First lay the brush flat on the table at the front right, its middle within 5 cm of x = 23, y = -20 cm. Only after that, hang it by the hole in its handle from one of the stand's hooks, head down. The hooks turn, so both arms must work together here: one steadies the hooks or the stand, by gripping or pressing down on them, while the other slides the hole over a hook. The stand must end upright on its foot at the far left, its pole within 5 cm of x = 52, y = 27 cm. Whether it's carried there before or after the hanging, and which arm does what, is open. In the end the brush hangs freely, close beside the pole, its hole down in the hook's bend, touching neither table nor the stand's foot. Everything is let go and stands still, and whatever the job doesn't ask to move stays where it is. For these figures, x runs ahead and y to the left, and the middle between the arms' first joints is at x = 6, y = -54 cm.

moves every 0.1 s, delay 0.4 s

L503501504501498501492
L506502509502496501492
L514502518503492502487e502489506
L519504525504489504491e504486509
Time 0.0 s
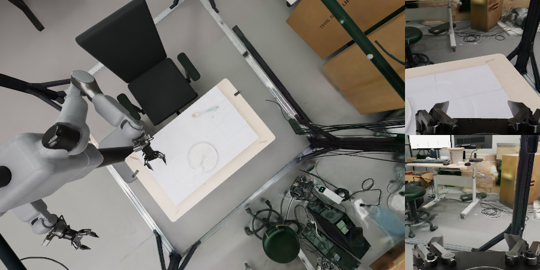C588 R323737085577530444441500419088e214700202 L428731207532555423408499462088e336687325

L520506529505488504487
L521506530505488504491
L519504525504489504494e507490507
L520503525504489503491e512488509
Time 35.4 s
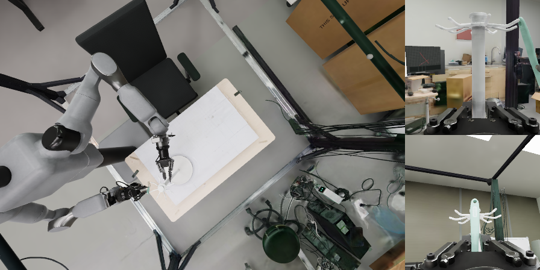C588 R431678193582451529534501406012e285715137 L451692194517499402402500483019e382661334

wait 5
R501500500
R502500500
R504501501
R506501502
R507501503
R507501503
R504500503
R504501503500500499490e504506509
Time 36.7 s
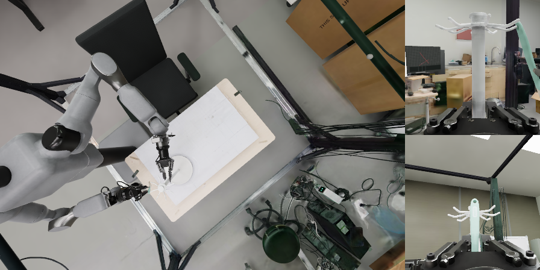C588 R432679192583452529534501406012e285716137 L451692194518499402402500482019e382661334

R505502504501500498490e506507512
R505501502
R505501502501500497490
R506500503501500495490
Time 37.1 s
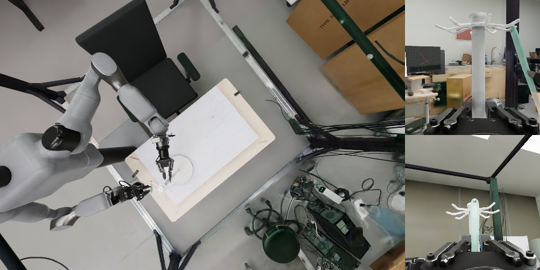C588 R434680193582451529534501406012e287716138 L451692194518499402402500482019e382661334

R505502502
R505503502501500497490
R505501504502500494490e510509519
R507503504502500495490e510509520
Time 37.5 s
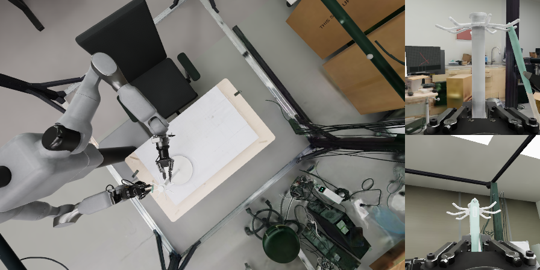C588 R435680194580447528534501406012e289718142 L451692194518499402402500482019e382661334

R506503500502500497490
R503501499
hold
hold
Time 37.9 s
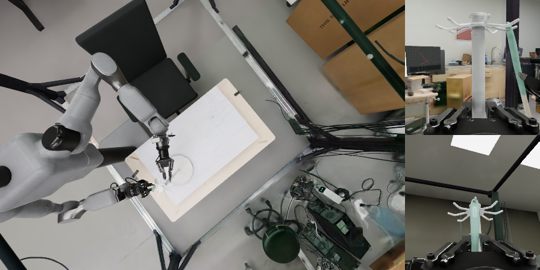C588 R437680195577442527534501406012e293720146 L451692194518499402402500482019e382661334

hold
hold
R501499500500500500520
R501499500500500500520
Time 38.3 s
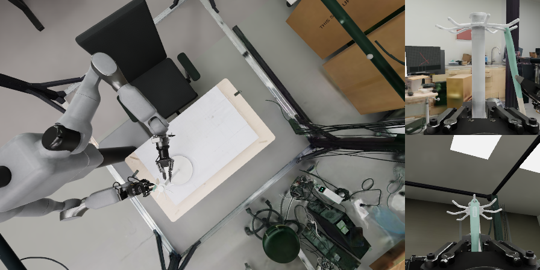C588 R438681195575440526534501406012e295721148 L451692194518499402402500482019e382661334

R501499500500500500517
R500499500500500500506
R497497499e494504506 L500499500
R494495498e491505506 L500497500
R487491497 L502494502
R482489495 L504491503
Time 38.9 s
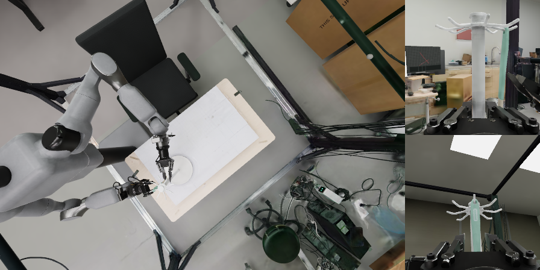C588 R438681195575440526534501406030e294721149 L451692194518499402402500482019e382661334

R476485493 L510489506499498499490
R473482492 L515486509499497499490
R475482493e474501500 L522484513498496499490
R478484494e477503504 L526482514498495498490
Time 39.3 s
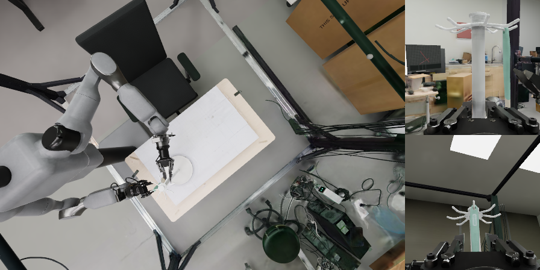C588 R435679194576440526534501406031e291722149 L452692195518501402402500482019e382661334

R484489496 L530484516498494498490
R490493497 L530484516497494498490
R494496499 L525486514498495498490
R496499500 L525487514498495498490
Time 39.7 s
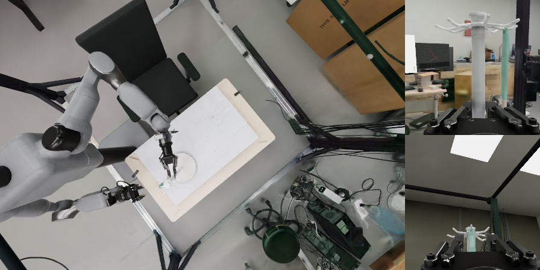C588 R426673190576440526534501406031e282722147 L459690200523502403403499477019e381661335

Re496503507 L529487515497495498490e500509498
Re497504508 L532488517498494498490e502510497
L519488509498496498490
L518488509498497498490
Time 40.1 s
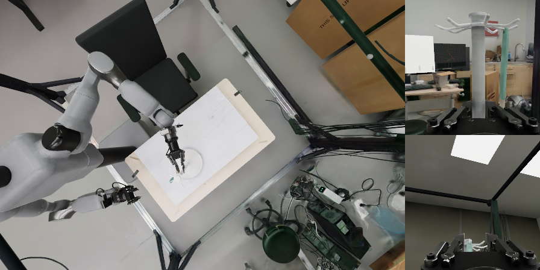C588 R423670190575440526534501406031e278722147 L471689207532502405405499468019e380662335

R499498501 L524487512497496498490
L532487517497494498490
L519487509498496498490
L519487508498497498490
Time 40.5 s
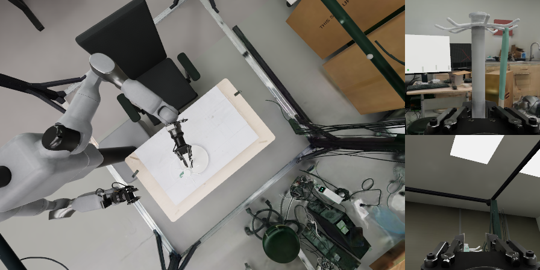C588 R422670189576440526534501406031e277723149 L481689214539502408408500461019e380664334

Re499503507 L524487511498496498490
Re499504508 L532488516498494498490
L519487509498497498490
L519487508498497498490
